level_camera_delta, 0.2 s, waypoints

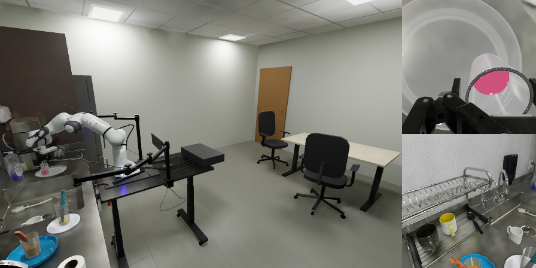R -1428 733 1562, 2 100 1, -18 1 -98, 81. Camera 984, 0 26 97, 100 0 0

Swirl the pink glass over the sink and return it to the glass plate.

R497500499499501503501
